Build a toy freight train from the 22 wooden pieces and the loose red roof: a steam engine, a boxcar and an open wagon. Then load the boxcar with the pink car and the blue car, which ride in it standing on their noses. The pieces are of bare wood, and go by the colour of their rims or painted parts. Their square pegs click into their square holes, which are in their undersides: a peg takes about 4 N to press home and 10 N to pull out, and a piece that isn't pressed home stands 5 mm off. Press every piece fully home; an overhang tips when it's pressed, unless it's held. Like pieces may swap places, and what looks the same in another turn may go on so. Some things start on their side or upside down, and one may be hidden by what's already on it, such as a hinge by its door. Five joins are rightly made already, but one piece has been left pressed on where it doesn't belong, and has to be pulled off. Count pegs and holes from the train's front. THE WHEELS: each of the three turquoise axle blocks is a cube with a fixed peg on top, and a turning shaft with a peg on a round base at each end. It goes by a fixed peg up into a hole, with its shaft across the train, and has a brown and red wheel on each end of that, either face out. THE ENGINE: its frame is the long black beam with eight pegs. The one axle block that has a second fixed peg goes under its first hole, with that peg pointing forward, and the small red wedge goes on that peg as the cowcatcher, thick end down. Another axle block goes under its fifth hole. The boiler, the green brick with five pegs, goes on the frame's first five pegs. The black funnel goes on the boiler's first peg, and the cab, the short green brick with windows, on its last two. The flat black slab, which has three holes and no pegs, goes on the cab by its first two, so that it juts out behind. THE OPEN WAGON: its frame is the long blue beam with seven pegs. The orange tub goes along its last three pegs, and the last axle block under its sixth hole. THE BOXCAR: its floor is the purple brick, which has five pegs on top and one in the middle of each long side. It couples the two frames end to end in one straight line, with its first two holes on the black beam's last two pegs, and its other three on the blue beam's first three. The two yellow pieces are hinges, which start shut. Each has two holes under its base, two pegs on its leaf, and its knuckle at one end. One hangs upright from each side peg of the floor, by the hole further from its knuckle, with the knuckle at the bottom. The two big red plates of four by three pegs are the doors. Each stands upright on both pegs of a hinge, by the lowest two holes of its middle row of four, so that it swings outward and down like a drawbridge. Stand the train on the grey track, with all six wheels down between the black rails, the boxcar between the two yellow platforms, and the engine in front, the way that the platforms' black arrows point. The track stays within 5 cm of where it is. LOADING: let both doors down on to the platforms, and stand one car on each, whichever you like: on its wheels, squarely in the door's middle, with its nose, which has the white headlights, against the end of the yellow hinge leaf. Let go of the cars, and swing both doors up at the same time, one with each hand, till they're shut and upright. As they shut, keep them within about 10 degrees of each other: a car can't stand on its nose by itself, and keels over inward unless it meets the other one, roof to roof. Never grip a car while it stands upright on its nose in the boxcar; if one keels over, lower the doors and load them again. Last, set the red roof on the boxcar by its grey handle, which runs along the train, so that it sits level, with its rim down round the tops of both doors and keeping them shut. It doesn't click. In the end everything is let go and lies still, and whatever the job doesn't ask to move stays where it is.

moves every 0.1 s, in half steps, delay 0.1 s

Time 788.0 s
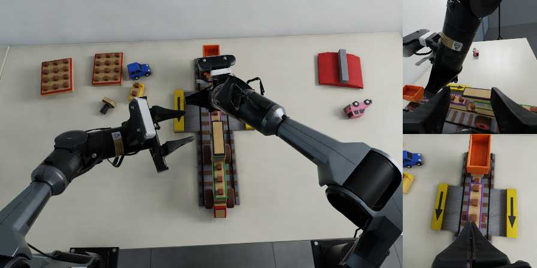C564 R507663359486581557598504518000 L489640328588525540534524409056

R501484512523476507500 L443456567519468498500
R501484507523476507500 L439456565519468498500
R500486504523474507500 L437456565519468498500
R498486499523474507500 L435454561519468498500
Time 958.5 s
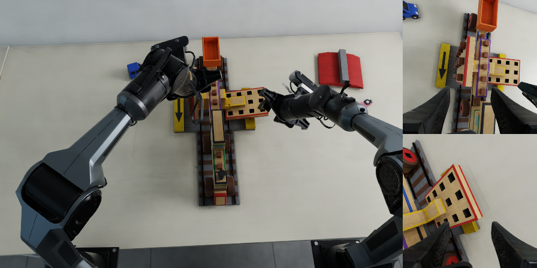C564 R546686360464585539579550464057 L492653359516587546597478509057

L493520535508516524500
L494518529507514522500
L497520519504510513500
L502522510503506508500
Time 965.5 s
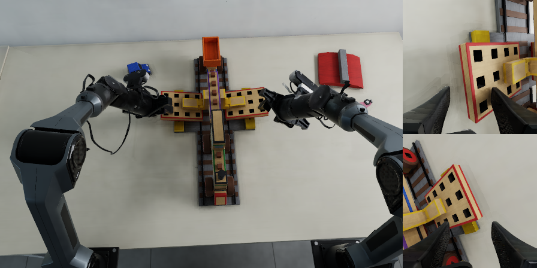C564 R546686360464585539579550464057 L470694366550583526587451489057

L502494501
L504494502
L504494502
L504496502
L504496502
L503494504
L502496501
L490460511500498504538
L476424519498496512538
L469422547499488524524
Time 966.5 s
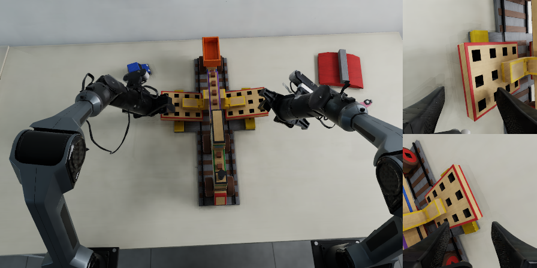C564 R546686360464585539579550464057 L469690366549584525587453489091

L464440569500482534505
L472468558501484530500
L473486556501480530500
L471492561502478530500
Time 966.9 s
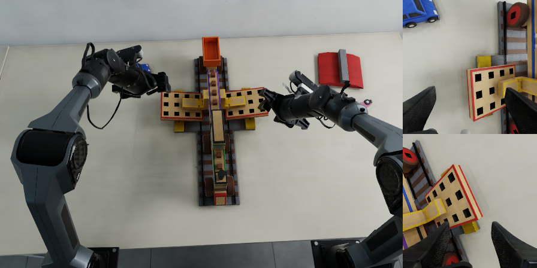C564 R546686360464585539579550464057 L463681376532590529595468496095

L476494551503480524500
L473490556505476525500
L470490563509472527500
L464488574512464529500
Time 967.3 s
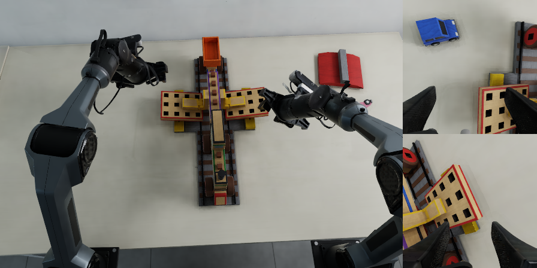C564 R546686360464585539579550464057 L457680387512593535598484510095

L459488576516462531500
L461490572519460528500
L462490568522460527500
L472512555518470518500
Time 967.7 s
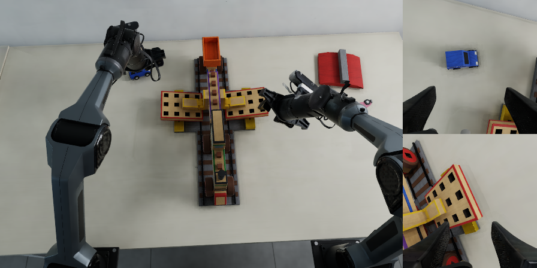C564 R546686360464585539579550464057 L451679397491590543596496528095

L482528540512482511500
L490538528508490506500
L497532528509494505500
L501518525510496503500
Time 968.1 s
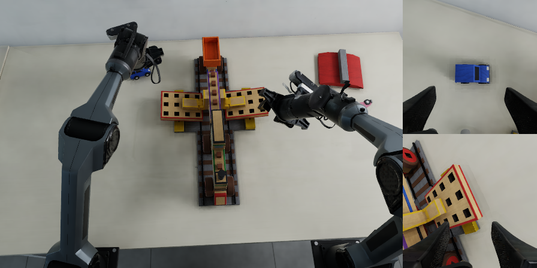C564 R546686360464585539579550464057 L447686401482588543593501536095

L503510524511500501500
L504506522509500500500
L505508521509500500500
L502514517506500501500
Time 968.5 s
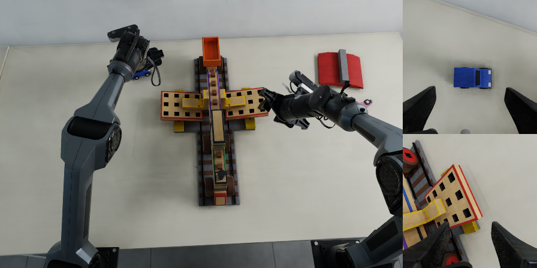C564 R546686360464585539579550464057 L447688402482588544593501536095

L502512517507500499500
L502512517506500501500
L503510515506500501500
L503506513506500501500
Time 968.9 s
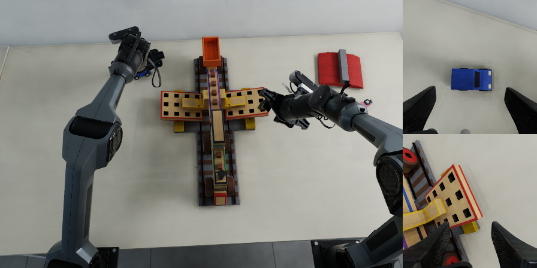C564 R546686360464585539579550464057 L447691403482588544593501536095

L503498515507500499500
L504496513507500499500
L503496513506500501500
L503496513506500501500
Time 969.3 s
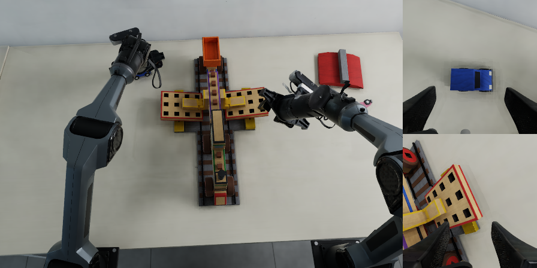C564 R546686360464585539579550464057 L447691403482588545593501536095

L503496513506500501500
L503496513506500501500
L503496513506500501500
L503496511
L504494509
L503496504
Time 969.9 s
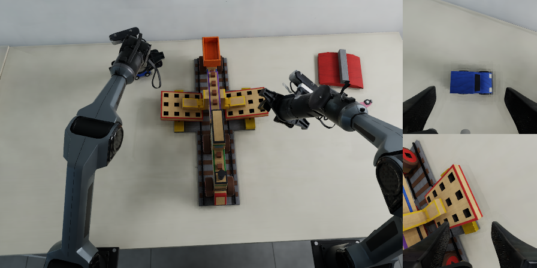C564 R546686360464585539579550464057 L447691404481587546593501536095

L503498504
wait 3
L500514504
L498528508
L497536510
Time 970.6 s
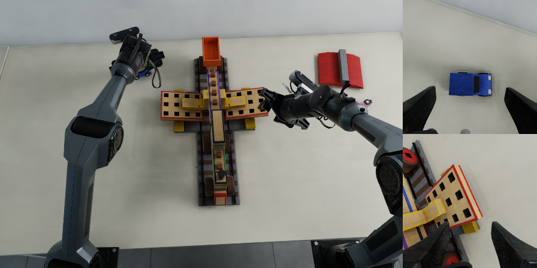C564 R546686360464585539579550464057 L447692405482586547593500536095

L497528505
L497522505
L499516506
L496516507
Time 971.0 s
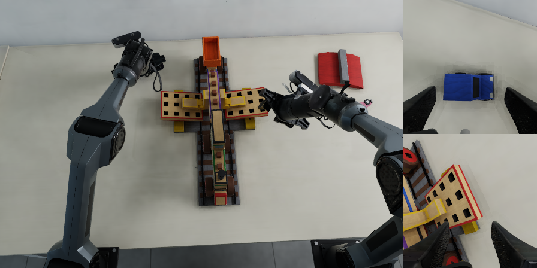C564 R546686360464585539579550464057 L447697406482586547593500536095

L496518507
L496518507
L495516506
L493512505
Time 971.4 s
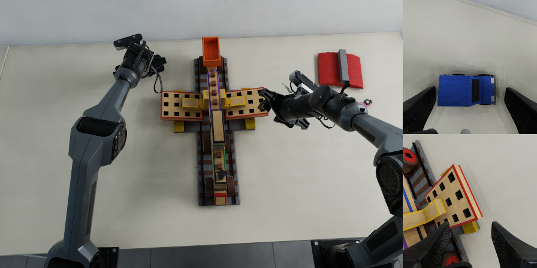C564 R546686360464585539579550464057 L447701407482587547593500536095

L494506503
L494502503
L494500503
L495498502
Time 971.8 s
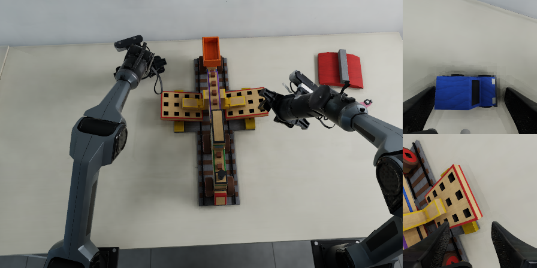C564 R546686360464585539579550464057 L447701407482586547593500536095

L495498502
L495500502
L495498502
L495500502
L495500502
L495498502
L495500502
L495498502
L493498501
L493500501
L493500501501500498460
L496500500501500498460
L494500499500500500460
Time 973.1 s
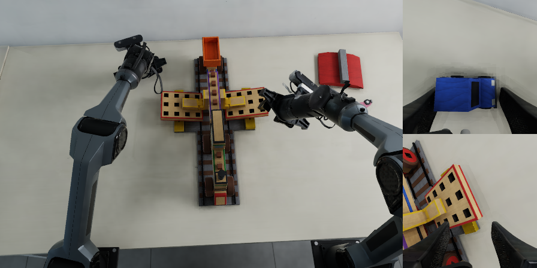C564 R546686360464585539579550464057 L447701407482586548593500536072

L495500497500498500460
L495500497500498500460
L495500497500498500460
L496500498
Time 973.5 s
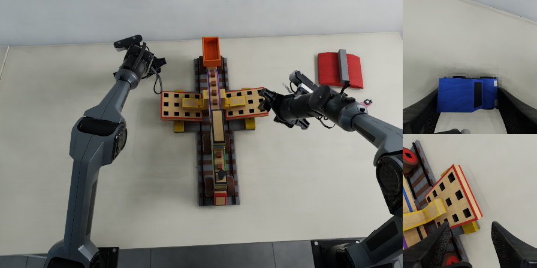C564 R546686360464585539579550464057 L447701407482586548593500536072

L496500498
L496500498
L496500498
L496500498
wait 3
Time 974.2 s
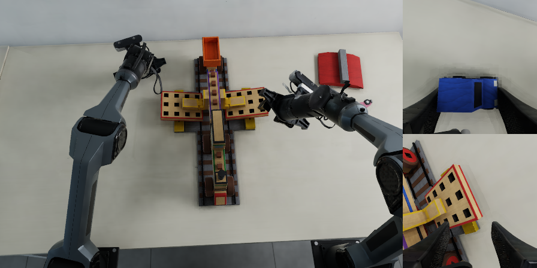C564 R546686360464585539579550464057 L447701407482586548593500536072

hold
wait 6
L508456493498504499490
L519412485497506501490
L547396461497512505490
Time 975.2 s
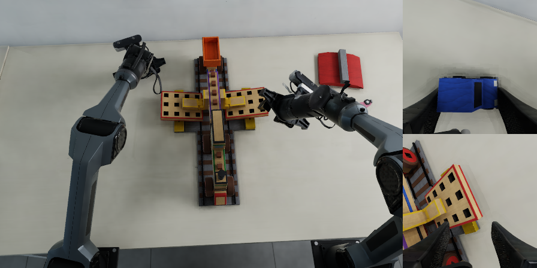C564 R546686360464585539579550464057 L446699406481587546593501536072

L574394444500520509490
L586416434502524510490
L580442431499524511490
L567454436499522511490
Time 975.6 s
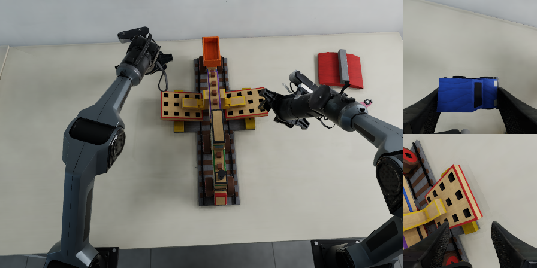C564 R546686360464585539579550464057 L457684396482587547596505527072

L543466461502514505490
L539464459503514506490
L541462451503516506490
L546458438505518507490
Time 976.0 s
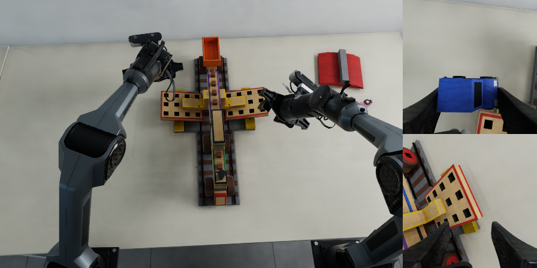C564 R546686360464585539579550464057 L462680387482587546598510520072

L543464457504516505490
L539468455504516505490
L536470444503518506490
L535472432503518508490
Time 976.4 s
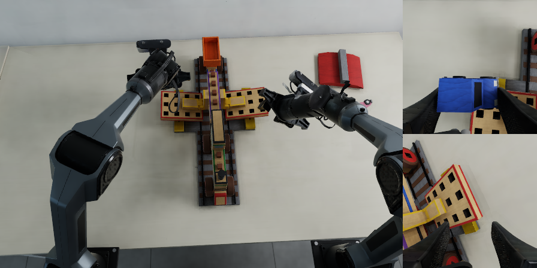C564 R546686360464585539579550464057 L467676377483586548598513512072

L533474449504516505490
L526500471505512503490
L518522487504508500490
L514534491504506502490
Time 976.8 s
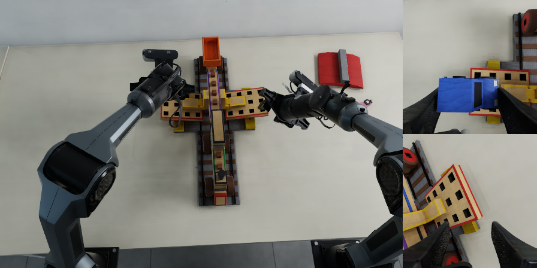C564 R546686360464585539579550464057 L470676370484586549599516506072

L514530494504506502490
L515522497504504500490
L515520501
L512518504
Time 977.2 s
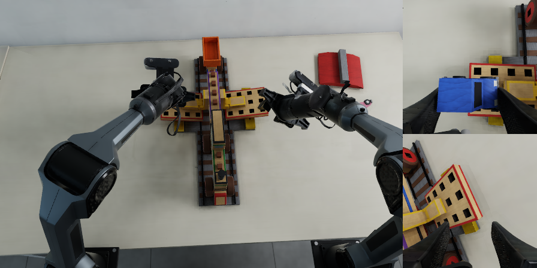C564 R546686360464585539579550464057 L470680369484585550599516505072

L512518504
L512520504
L512520502
L511520501
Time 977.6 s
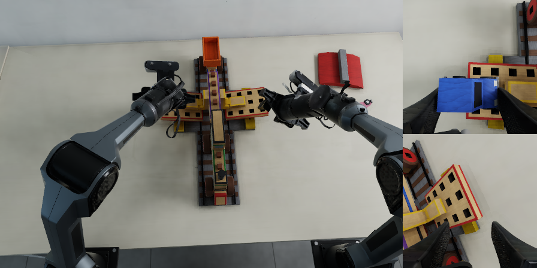C564 R546686360464585539579550464057 L470683369484585550599516506072

L511514501
L512508502
L512504502
L512502502
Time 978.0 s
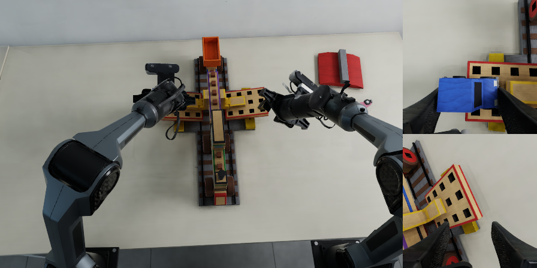C564 R546686360464585539579550464057 L470684369484585550599516506072

L512502502
L511502501
L511502501
L512502502
L512502502
L511502501
L511500501
L511502501
L511502501
L511500501
L511500501
L512500504
L510500503
L510500503
L512500502
L512500502
L510500503
L510500503
L510500503
L511500501
L511500501
L510500503
L510500503
L510500503
L510500503
L510500503
L510498503
L507498504
L504498505
L503496504
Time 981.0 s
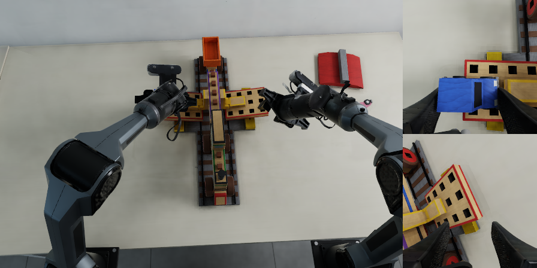C564 R546686360464585539579550464057 L471685369484585551599516504072

L503496504
L503496504
L503496504
L503496504
L503496504
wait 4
L500508500
L497514501497502501490
L498512499
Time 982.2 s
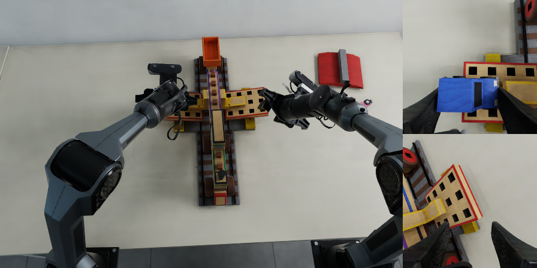C564 R546686360464585539579550464057 L472685369484585551599516504072

L496514498
L496516500
L494514499
L493518496
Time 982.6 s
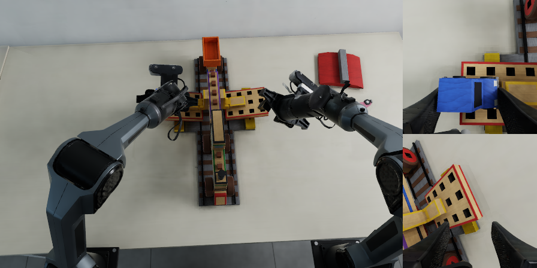C564 R546686360464585539579550464057 L472687370485585551599516503072

L493520496
L493518496
L491512495
L491508495
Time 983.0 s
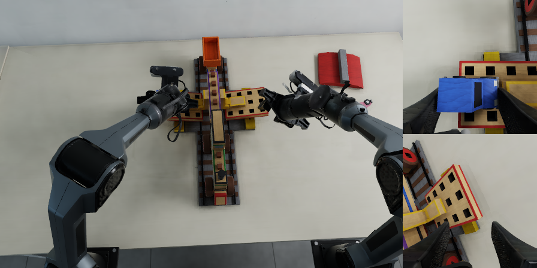C564 R546686360464585539579550464057 L472688370485585551599516502072

L491506495
L493506496
L493506496
L491506495
L491506495
L493506496
L493506496
L493506496
L493506496
L493506496
L493504496
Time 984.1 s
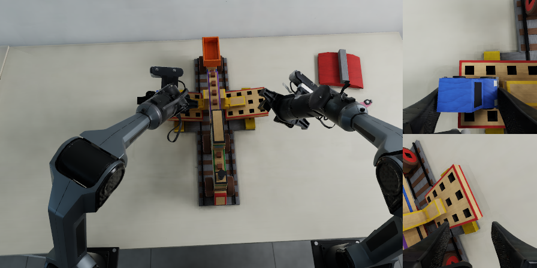C564 R546686360464585539579550464057 L472689369485585551599516502072

L495504497
L494502499
L494502499
L494502499
L495502497
L495502497
L494502499
L494502499
L495502497
L494502499
L494502499500498500514
L495502497500498500508
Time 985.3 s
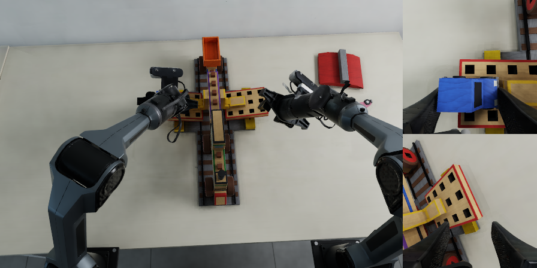C564 R546686360464585539579550464057 L472689369485585551599516503077

L495502497500498500505
hold
hold
hold
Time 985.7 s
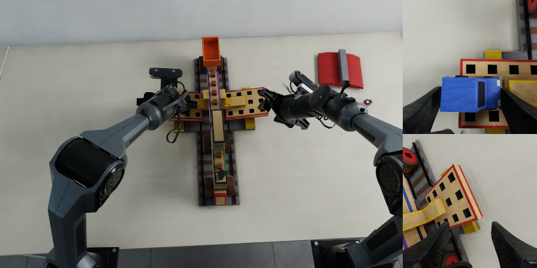C564 R546686360464585539579550464057 L472689369485585551599516503079

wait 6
L500492500
L501486498
L504480497
L506478497
L508478497
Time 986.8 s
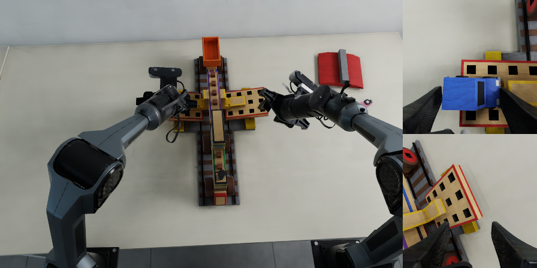C564 R546686360464585539579550464057 L472687369485584552599515504079

L510478498
L515486497
L520494497
L518498496
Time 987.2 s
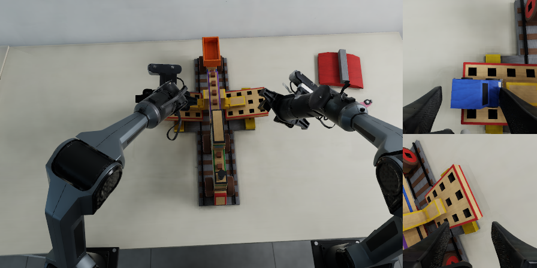C564 R546686360464585539579550464057 L472685370485584552599515504079

L521502498
L524504497
L520506497
L521508495
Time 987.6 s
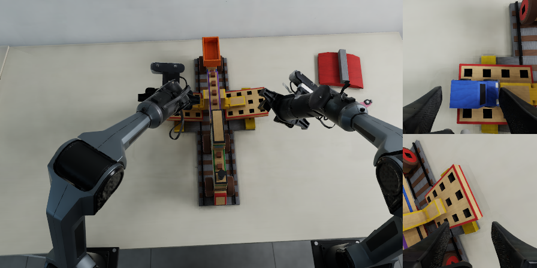C564 R546686360464585539579550464057 L474684370485584552599515503079

L522510496
L521508495
L514508494
L510508494
